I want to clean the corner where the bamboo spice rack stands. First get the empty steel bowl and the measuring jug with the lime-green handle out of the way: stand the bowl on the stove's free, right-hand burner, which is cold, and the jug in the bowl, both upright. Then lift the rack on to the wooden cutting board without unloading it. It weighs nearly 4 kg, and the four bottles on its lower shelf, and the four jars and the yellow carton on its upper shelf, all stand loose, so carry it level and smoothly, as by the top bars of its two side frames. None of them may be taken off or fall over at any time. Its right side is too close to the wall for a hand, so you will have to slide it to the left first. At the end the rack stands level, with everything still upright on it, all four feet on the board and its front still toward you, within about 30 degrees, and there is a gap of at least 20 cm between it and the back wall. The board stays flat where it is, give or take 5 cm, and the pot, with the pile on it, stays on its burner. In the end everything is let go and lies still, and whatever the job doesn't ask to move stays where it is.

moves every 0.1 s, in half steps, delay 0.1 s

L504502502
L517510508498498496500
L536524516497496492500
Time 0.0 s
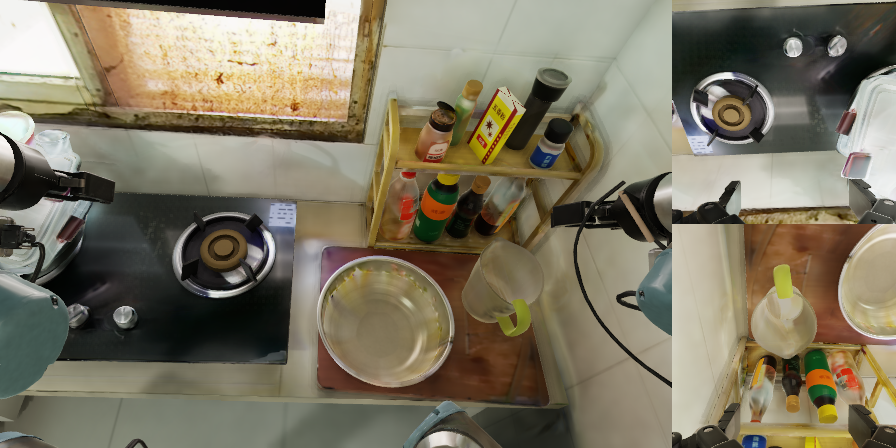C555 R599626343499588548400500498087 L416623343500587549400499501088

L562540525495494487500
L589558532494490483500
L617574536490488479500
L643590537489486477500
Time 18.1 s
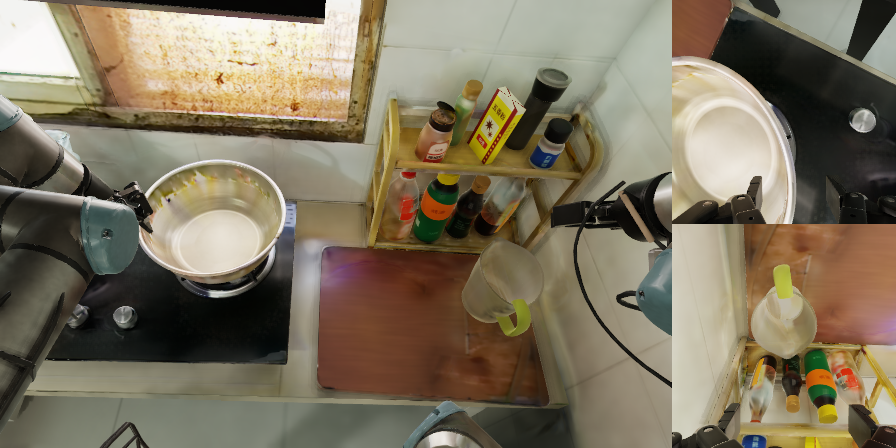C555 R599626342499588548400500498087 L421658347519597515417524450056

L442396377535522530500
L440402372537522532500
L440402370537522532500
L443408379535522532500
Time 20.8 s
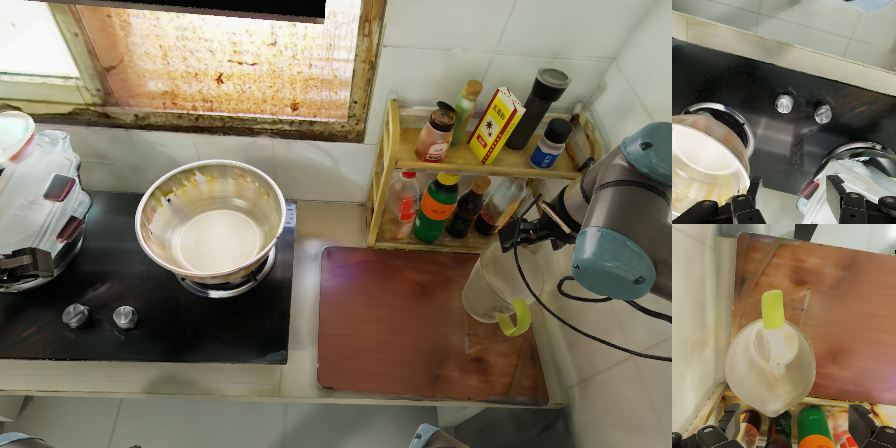C555 R591661349501599516401503489087 L406631315497589545404510474056

R443646502464486478500
R458604499476490483500
R474564497485492488500
R486536498493496493500
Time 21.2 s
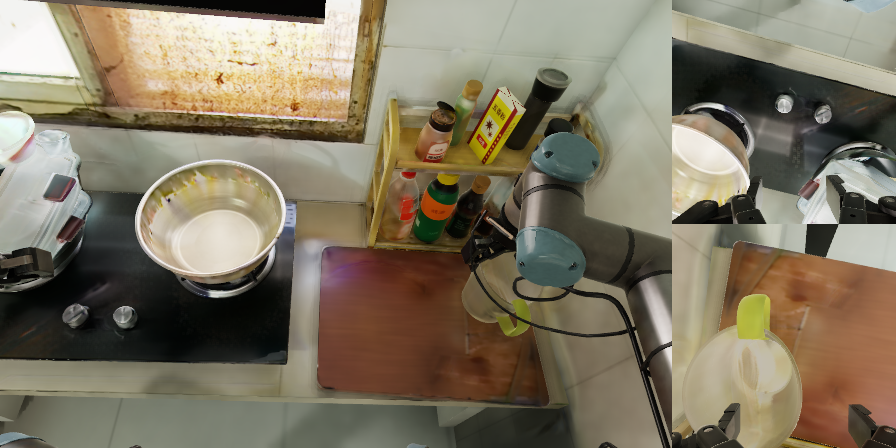C555 R585676350508600504402509484087 L406631315497589545404510474056

R492518499
R496510500
R498504500
hold
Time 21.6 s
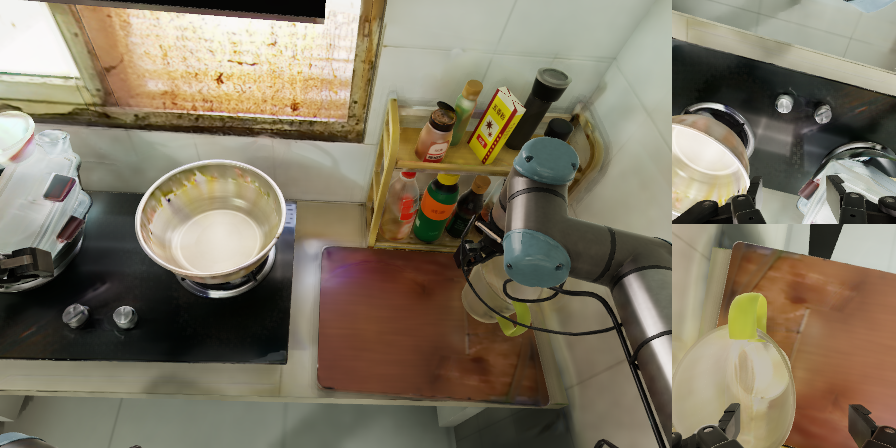C555 R584679350510599502402511482087 L406631315497589545404510474056

hold
hold
hold
R502510500500500500460
R502520500500500500460
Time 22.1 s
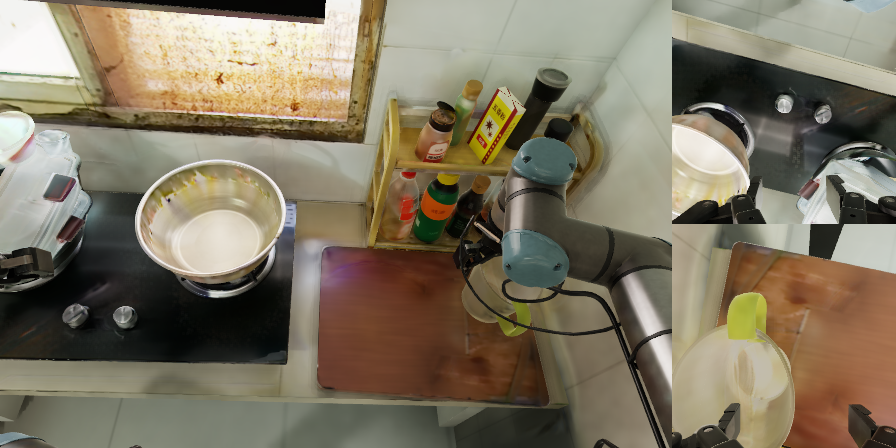C555 R584679350511599501402511482087 L406631315497589545404510474056

R504528500500500500460
R504532500
R504534500500500500460
R504532500500500500473
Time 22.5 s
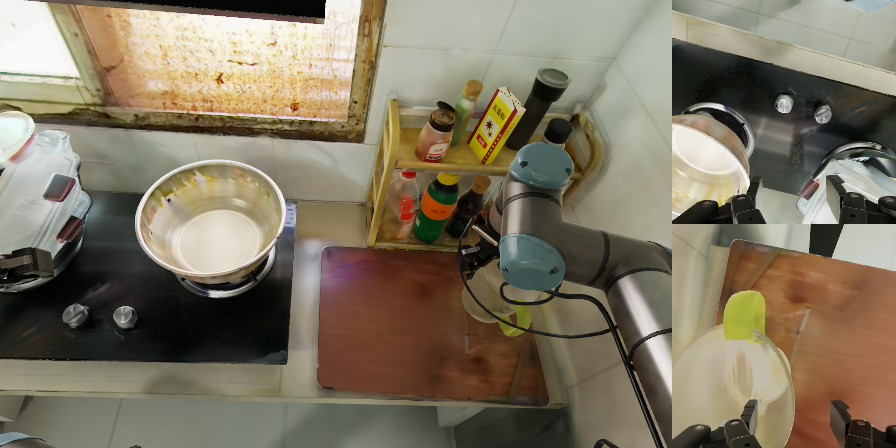C555 R584682350511599501402511482055 L406631315497589545404510474056

R504528500500500500488
R504524500500500500489
R504522500500500500493
R504520500
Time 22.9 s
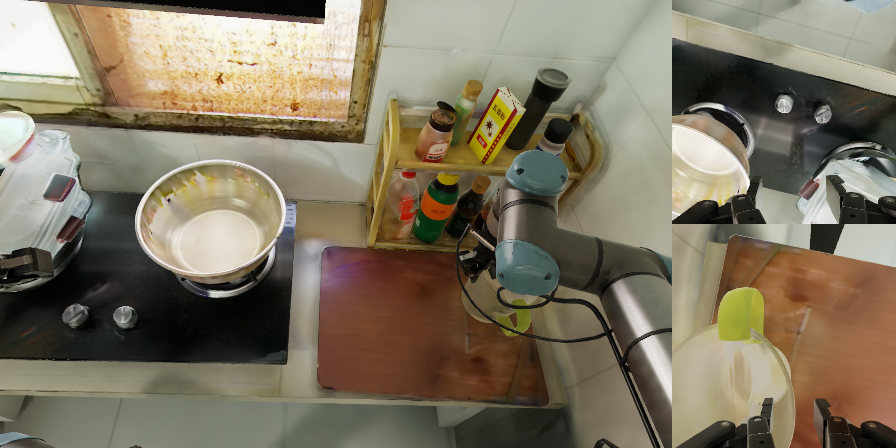C555 R584686350511599501402511482036 L406631315497589545404510474056

R504520500
R504518500
R502516500
R502514500
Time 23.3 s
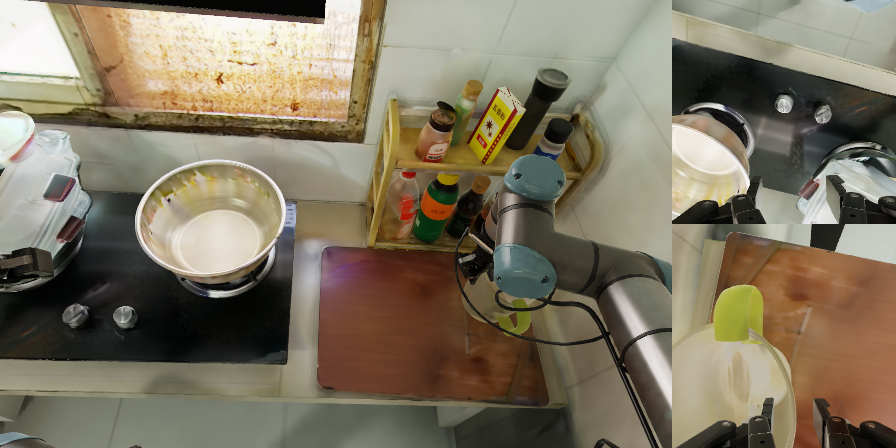C555 R585688350511599501402511482036 L406631315497589545404510474056

R502514500
R502512500
R502510500
R504510500
